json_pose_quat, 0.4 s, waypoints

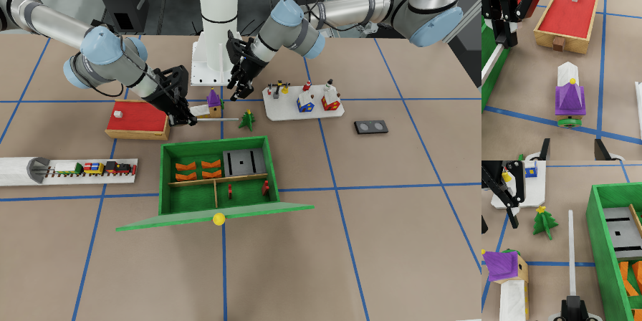R 388 -102 123, 0 47 -88, 100 -1 0, 17. L 257 35 105, 9 -49 -87, -98 -18 0, 54. Camera 804 7 707, -41 7 -91, 6 100 5
{"right": {"position": [0.388, -0.102, 0.123], "rotation": [0.173, -0.688, -0.683, -0.173], "gripper": 0.017}, "left": {"position": [0.257, 0.035, 0.105], "rotation": [0.165, 0.743, -0.618, 0.199], "gripper": 0.054}}

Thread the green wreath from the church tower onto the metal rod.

{"right": {"position": [0.384, -0.105, 0.112], "rotation": [0.173, -0.688, -0.683, -0.172], "gripper": 0.000}, "left": {"gripper": 0.055}}
